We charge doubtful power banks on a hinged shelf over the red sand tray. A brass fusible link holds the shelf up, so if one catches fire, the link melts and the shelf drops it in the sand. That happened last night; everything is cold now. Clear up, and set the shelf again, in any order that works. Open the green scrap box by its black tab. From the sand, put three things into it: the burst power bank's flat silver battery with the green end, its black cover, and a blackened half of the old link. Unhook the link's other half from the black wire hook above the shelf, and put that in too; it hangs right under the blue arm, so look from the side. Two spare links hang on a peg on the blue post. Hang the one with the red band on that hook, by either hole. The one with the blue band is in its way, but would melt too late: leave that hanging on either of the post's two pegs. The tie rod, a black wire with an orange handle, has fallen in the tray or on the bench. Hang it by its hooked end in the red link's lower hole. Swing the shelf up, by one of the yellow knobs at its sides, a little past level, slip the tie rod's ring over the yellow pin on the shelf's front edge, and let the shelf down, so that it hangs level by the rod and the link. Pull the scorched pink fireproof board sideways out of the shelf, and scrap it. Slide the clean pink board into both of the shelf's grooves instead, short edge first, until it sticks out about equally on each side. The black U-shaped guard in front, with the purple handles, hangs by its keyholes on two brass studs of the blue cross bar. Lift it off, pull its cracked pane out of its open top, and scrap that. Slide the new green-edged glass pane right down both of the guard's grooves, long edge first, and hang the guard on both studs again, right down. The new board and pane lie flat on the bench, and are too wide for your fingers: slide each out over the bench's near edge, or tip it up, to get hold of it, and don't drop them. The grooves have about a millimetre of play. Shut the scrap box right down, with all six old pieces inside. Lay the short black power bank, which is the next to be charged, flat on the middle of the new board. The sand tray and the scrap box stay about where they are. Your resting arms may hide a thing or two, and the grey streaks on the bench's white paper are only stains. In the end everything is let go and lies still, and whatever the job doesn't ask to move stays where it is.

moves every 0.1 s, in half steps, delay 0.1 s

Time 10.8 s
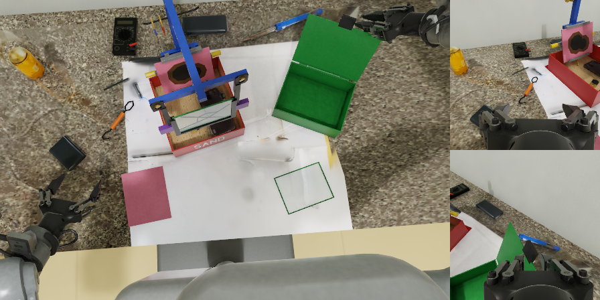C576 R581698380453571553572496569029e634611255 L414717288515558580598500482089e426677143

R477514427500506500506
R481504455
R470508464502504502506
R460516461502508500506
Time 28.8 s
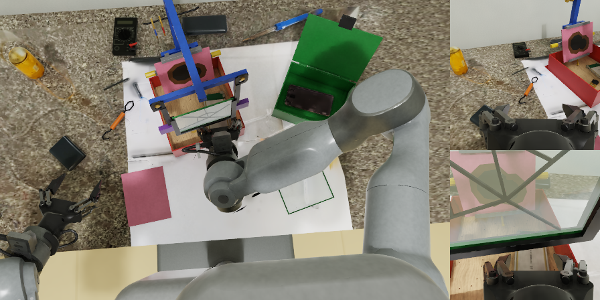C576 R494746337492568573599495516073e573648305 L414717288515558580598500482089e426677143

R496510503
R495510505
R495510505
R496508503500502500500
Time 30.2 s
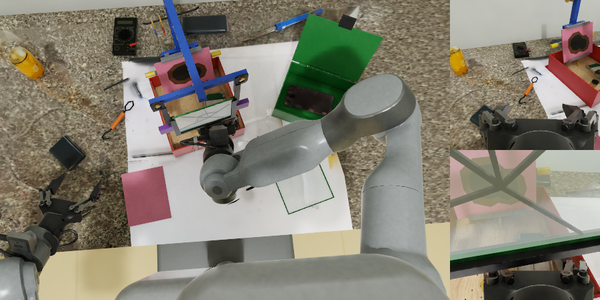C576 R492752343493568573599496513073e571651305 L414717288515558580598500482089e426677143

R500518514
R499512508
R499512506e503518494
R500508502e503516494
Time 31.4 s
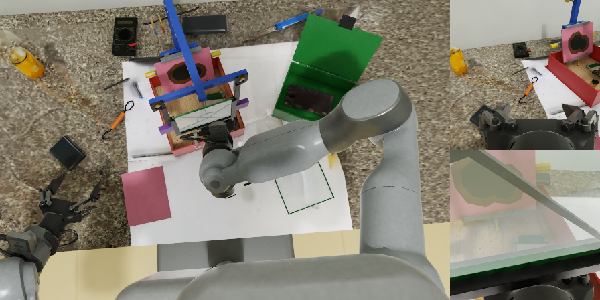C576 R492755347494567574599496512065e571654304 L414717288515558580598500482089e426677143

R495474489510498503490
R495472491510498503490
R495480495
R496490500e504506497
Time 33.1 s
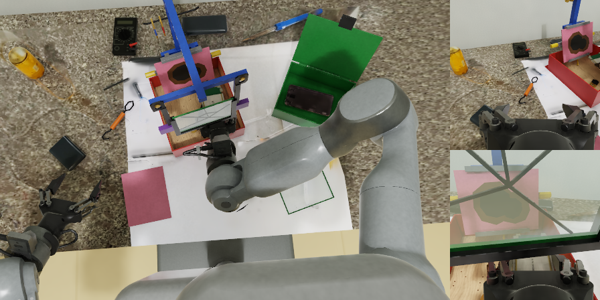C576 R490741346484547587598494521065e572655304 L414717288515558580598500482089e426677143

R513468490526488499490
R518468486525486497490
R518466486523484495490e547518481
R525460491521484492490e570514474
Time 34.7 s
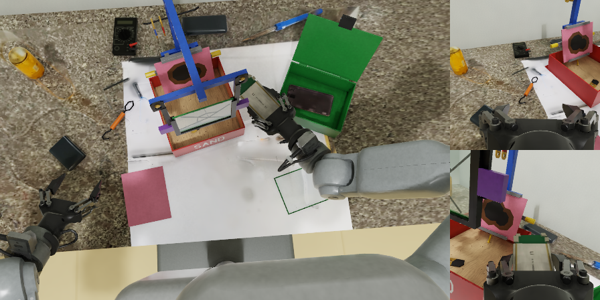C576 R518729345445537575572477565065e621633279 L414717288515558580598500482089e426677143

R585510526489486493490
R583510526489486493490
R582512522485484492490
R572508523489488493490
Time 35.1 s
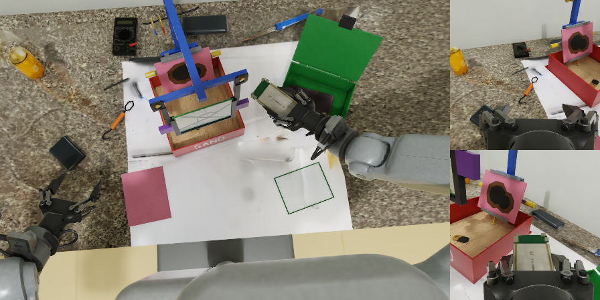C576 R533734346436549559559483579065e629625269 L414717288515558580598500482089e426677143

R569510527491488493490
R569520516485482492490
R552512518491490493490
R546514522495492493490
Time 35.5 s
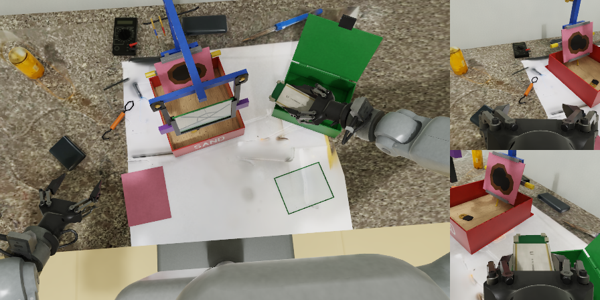C576 R544737348433556549551487585065e630623266 L414717288515558580598500482089e426677143

R543526509489484495490
R550542518487484490490
R542550521487484488490
R524554517487484490490
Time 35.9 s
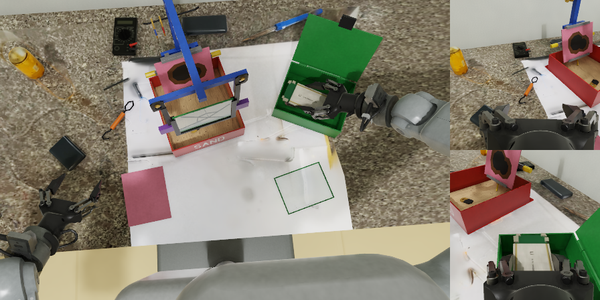C576 R553743350432563537542492590065e628623270 L414717288515558580598500482089e426677143

R518556518489486493490
R507548511495492495490
R500540504
R496524500
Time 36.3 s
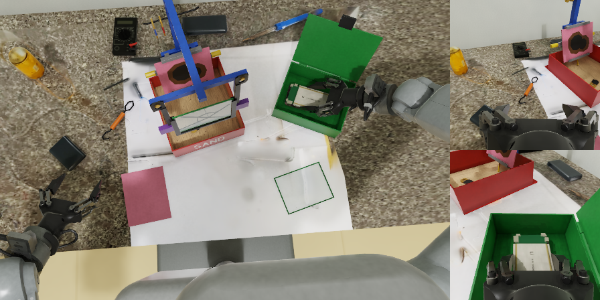C576 R556753353433568529535495594065e621626278 L414717288515558580598500482089e426677143

R496514500
R496504503
R496502502
R498502500500500500514
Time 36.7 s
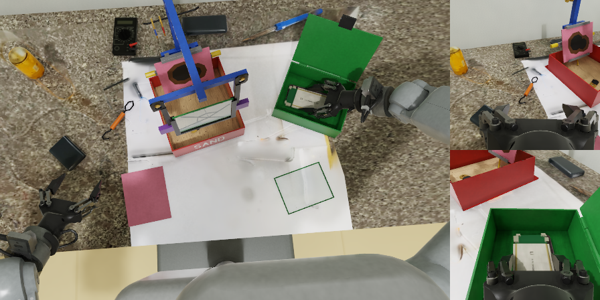C576 R556755353433568528535495594065e620628280 L414717288515558580598500482089e426677143

R500502500500500500508
R500502500498500500506
hold
hold
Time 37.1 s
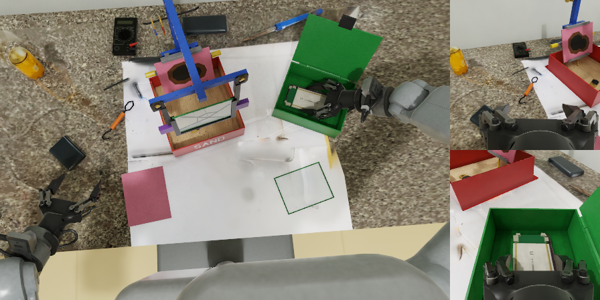C576 R556755353433568528535496594073e621627279 L414717288515558580598500482089e426677143

hold
R504474497
R513446493
R518426498
R520424500
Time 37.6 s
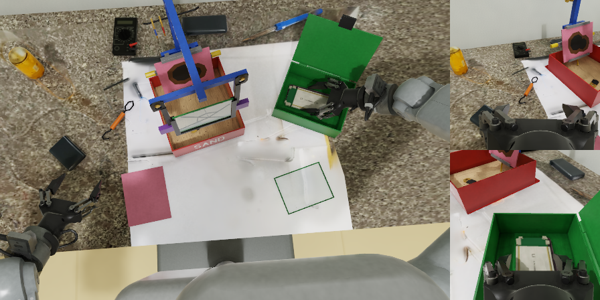C576 R557750352433569527534496594073e623625277 L414717288515558580598500482089e426677143

R512452501
R506478503e514498482
R502498498e507504491
hold
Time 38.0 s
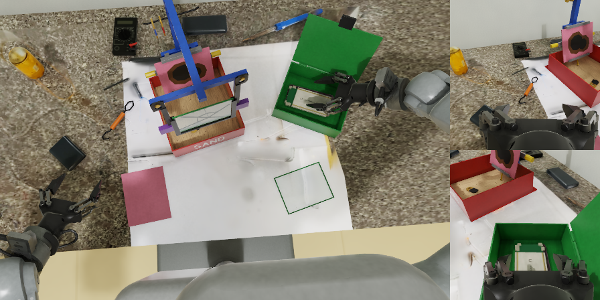C576 R559742352433569528535496594073e626621272 L414717288515558580598500482089e426677143

hold
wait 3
R472494497502492500500
R442488495502484500500
R420480494502478502500
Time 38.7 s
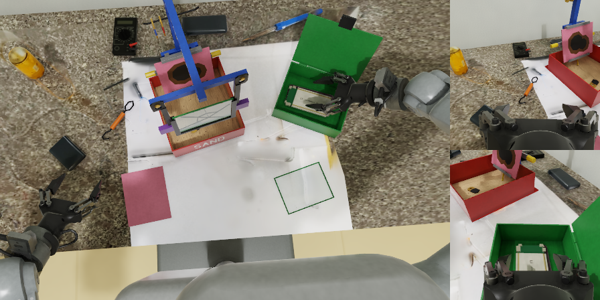C576 R557742351432568526532495595073e626621272 L414717288515558580598500482089e426677143

R442486497500484502500
R444488497500486500492
R436488496500484500492
R418482494502478502494
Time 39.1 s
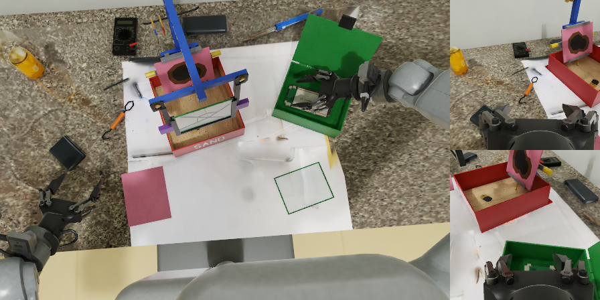C576 R545739350429568519522496598069e622620277 L414717288515558580598500482089e426677143

R444488497502484502500
R448490498500486500495
R438488497500484500495
R418480496502478502500
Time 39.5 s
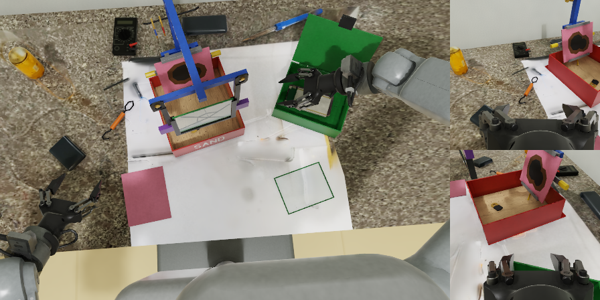C576 R534737350427567511511495599063e616619283 L414717288515558580598500482089e426677143

R444486497502486502500
R446490497500486500495
R436488494500482500495
R418482496502478502500
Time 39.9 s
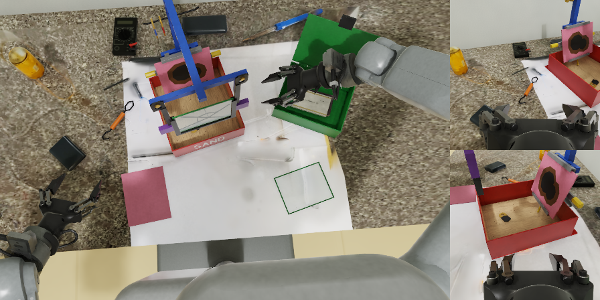C576 R520734349426567502498495600057e609619289 L414717288515558580598500482089e426677143

R444488497502486502500
R447498492500486500500
R435502488498480500500
R425498487500476502500
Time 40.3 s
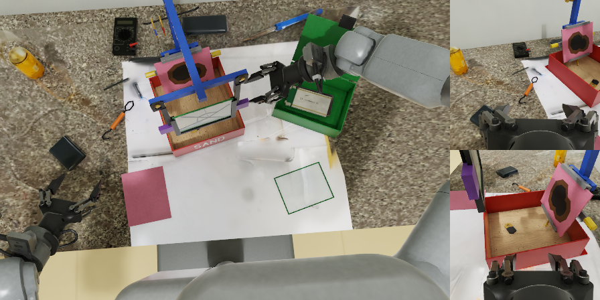C576 R511732348426567494488495599056e603619294 L414717288515558580598500482089e426677143

R427512483500474502495
R432526478498472500495
R440526479498476500500
R445532475498476502500
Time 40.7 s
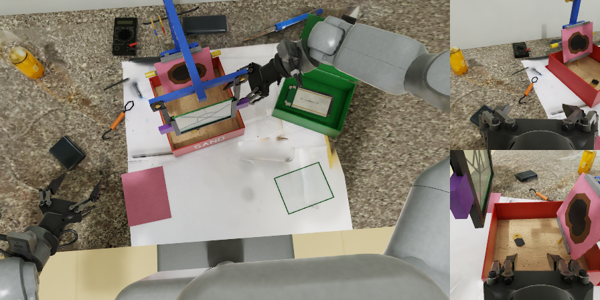C576 R498735344427566481471496596052e591624301 L414717288515558580598500482089e426677143

R451542470498476502500
R453548470496476500500
R468532480498484500500
R471524486500488500500
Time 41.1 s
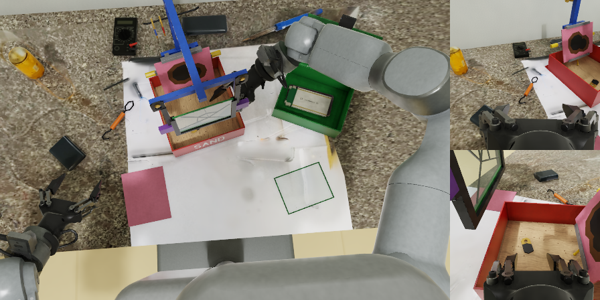C576 R490743339431565468456498590051e580632306 L414717288515558580598500482089e426677143

R476522485498488500500
R474524483498486500500e475540503
R478520485500490502500e484538500
R479514489500494502500
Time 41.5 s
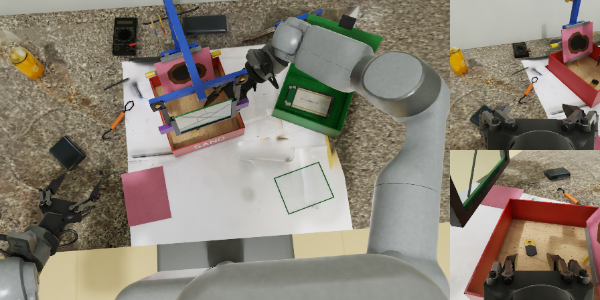C576 R487746336434565462449498586051e575637307 L414717288515558580598500482089e426677143

R487512490498494500500
R487508492500494500500
R487508494500494502500
R489508495e494524497
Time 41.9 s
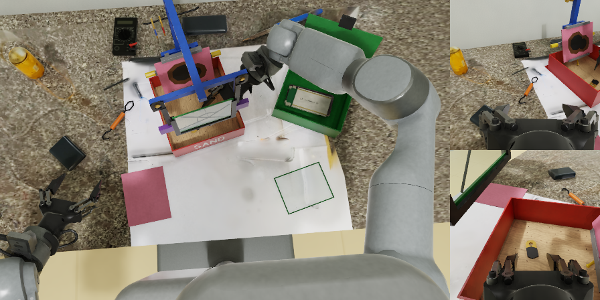C576 R485749335436565460446499584051e572641307 L414717288515558580598500482089e426677143

R489508495500496500500e496526498
R489506495498496502500
R492504499
R492502499
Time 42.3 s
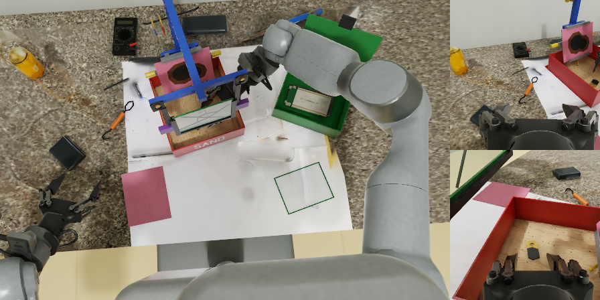C576 R484750334437565457444499583051e571644306 L414717288515558580598500482089e426677143

R492498497
R494498497
R494498497
R496498500
R496498500
R496498500
R496498500
R496498500
R496498500
R496498500
R496498500
R496498500
R496498500
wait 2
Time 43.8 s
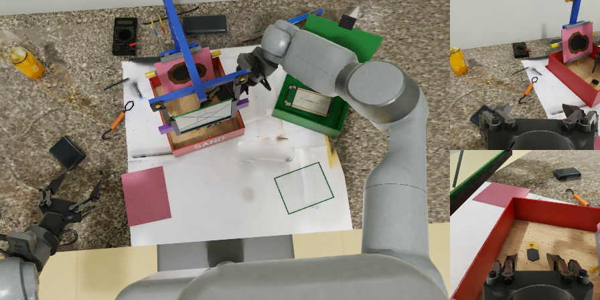C576 R483750334437564457443499582051e571645306 L414717288515558580598500482089e426677143

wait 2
R489510495500500500489
R479522487502502500489
R476528481500502500486
R483528476498500498491
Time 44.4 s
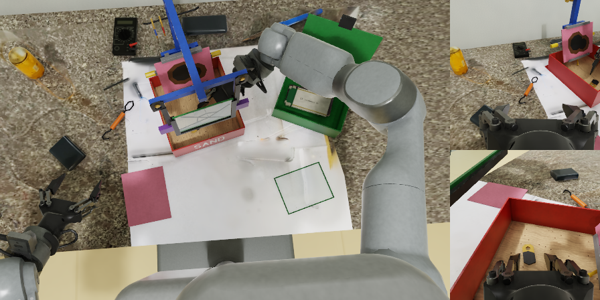C576 R480752333436564459444498583041e570646306 L414717288515558580598500482089e426677143

R488522484498500498495
R493516489e505522495
R499510494e509518495
R500502498
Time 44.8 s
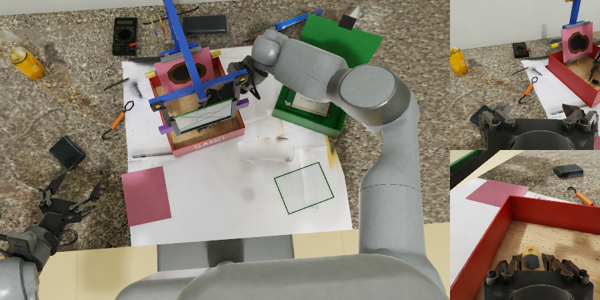C576 R477755331436565458444499583034e569648306 L414717288515558580598500482089e426677143

R506504499500500500466
R506504499500500500465
R506504499500500500477
R506504499500500500479
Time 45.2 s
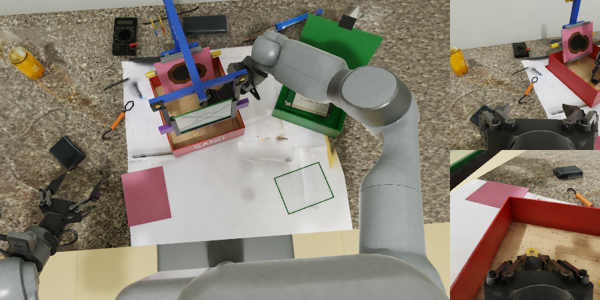C576 R477755331436564458444498583021e569649306 L414717288515558580598500482089e426677143

R504504498498500498479
R504504498498502498479
R508484503
R513464506
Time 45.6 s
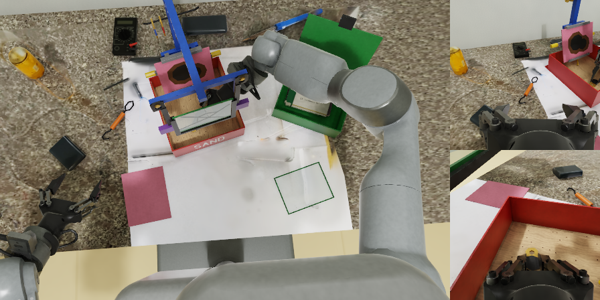C576 R477755330436564458444499583021e570648306 L414717288515558580598500482089e426677143

R515470510
R509486507
R506500499
R504502500
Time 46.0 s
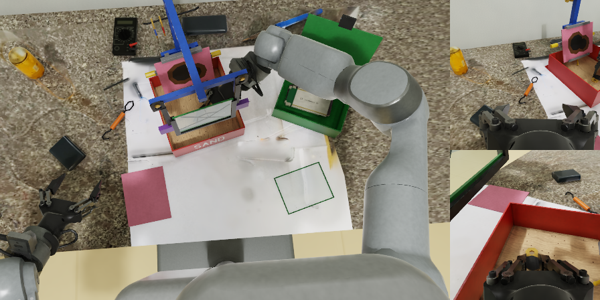C576 R478751331436564458444499583021e572646306 L414717288515558580598500482089e426677143

R506502503
R506502503
R504500500
R504500500
R504502500
R504502500
R504500500
R504500500
R504502500
R541474507503502494490
R577446513508506487490
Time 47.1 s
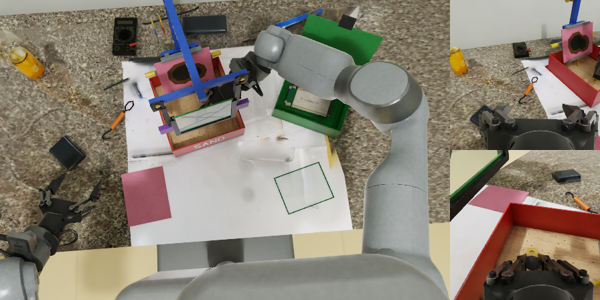C576 R479750331437565458444499583021e573644306 L414717288515558580598500482089e426677143

R601426528510508485490
R602422526510508485490
R602430522510508483490
R600432522510508485490
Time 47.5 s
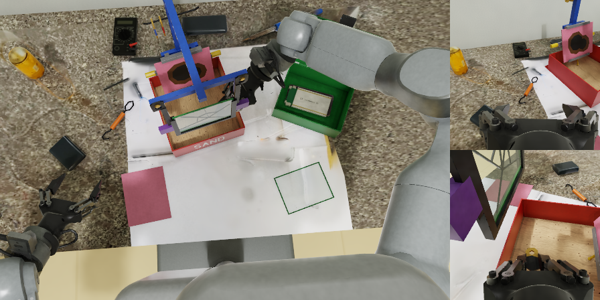C576 R496738334442574464448500585021e586629303 L414717288515558580598500482089e426677143

R592450525510508487490
R586470522510506487490
R574480517509504489490
R574490519511504489490
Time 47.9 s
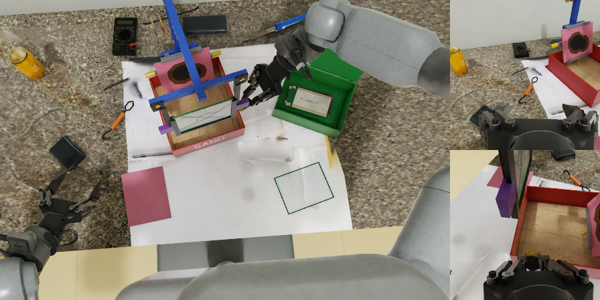C576 R513729338448581472451499587021e597618297 L414717288515558580598500482089e426677143

R576498521512504487490
R578504520512504487490
R576508523512506487490
R576516521512508487490
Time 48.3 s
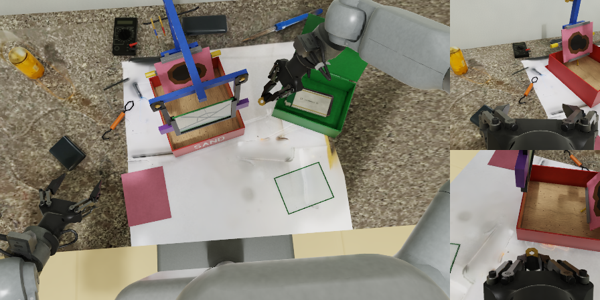C576 R527729342455587480453496588021e603613293 L414717288515558580598500482089e426677143

R576520521510506487490
R570532519506510485490
R564542522504514482490
R560548517502514480490
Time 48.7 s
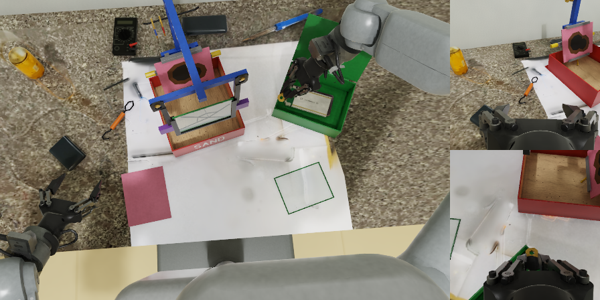C576 R540734346463592488457495590021e606612291 L414717288515558580598500482089e426677143

R555556515500514482490
R545564511500512484490
R530546506499508488490
R514536498499502494490
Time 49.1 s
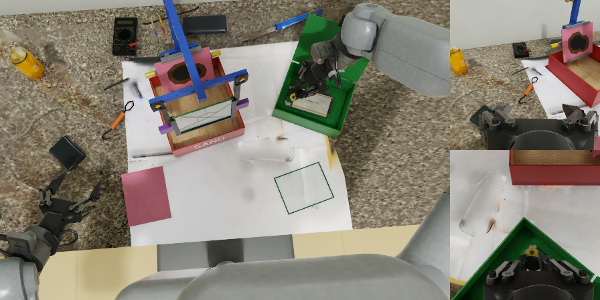C576 R550745350473596492466499594021e604615292 L414717288515558580598500482089e426677143

R504534500
R504530497
R504520497
R504508498
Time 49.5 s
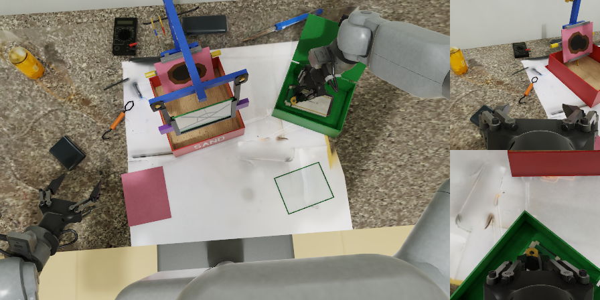C576 R550749350474596492466499594021e603617294 L414717288515558580598500482089e426677143

R504506498
R502504498500500500514
R502504498500500500510
R502504498498500500508
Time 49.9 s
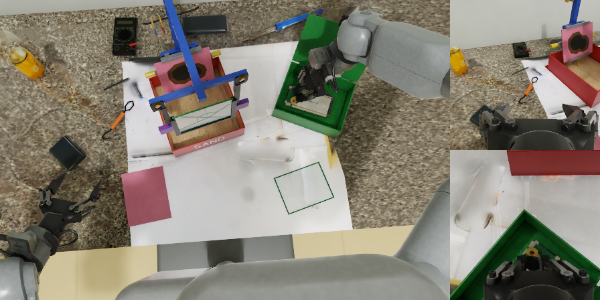C576 R550750350474596492466498594030e603617294 L414717288515558580598500482089e426677143

R504504497
R502504496
R502502496
R502502496
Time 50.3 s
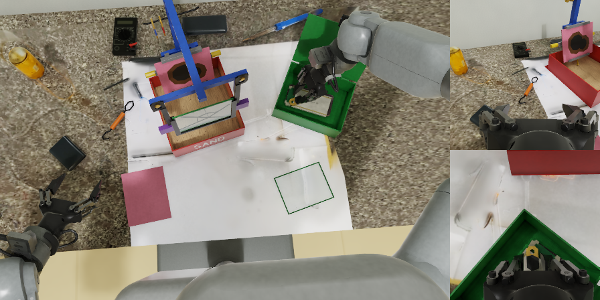C576 R551750350474596492466499594030e603616293 L414717288515558580598500482089e426677143

R504474498
R506444499
R509422507
R511420507
R509452505
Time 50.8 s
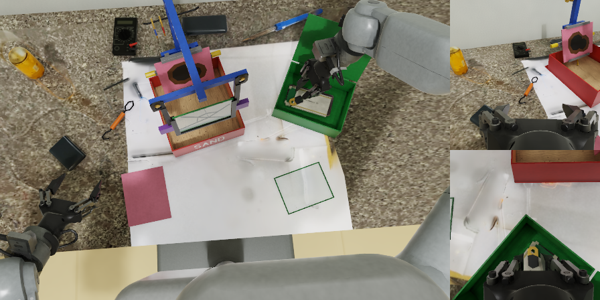C576 R551739350474596491465500594030e605612292 L414717288515558580598500482089e426677143

R506484503
R504502497
R504502497
R506502497
R506502497
R504502498
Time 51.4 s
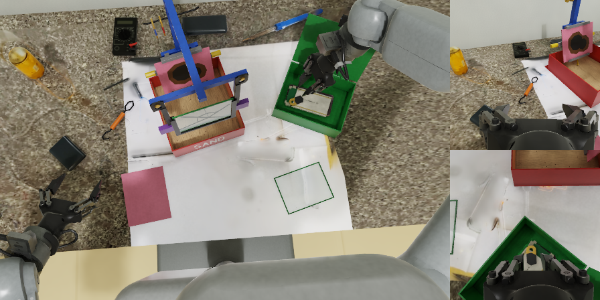C576 R552735350474596491466499594030e606610290 L414717288515558580598500482089e426677143

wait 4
R468472502497502512500
R431444506493504523500
R412428514492502531500
R414428514492502531500
